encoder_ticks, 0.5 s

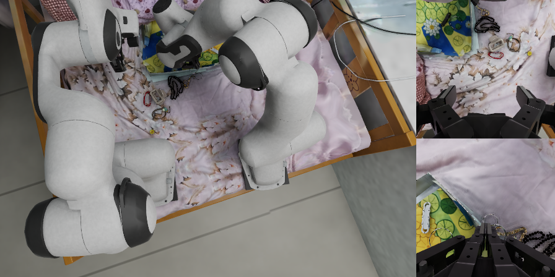R joints 15 19 16 -133 -14 131 130, 380 -11 83, -23 -25 -94, -74 68 0, 2. L joints 0 -40 0 -153 1 113 46, 335 220 339, -1 2 -100, -100 3 1, 85. Camera -102 9 1214, 15 -2 -99, -14 -99 0
2214,2264,2228,534,1885,3540,3523,2,2043,1598,2045,310,2060,3332,2566,85

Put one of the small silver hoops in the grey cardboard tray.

2214,2322,2228,657,1807,3485,3383,0,2043,1598,2045,310,2060,3332,2566,85
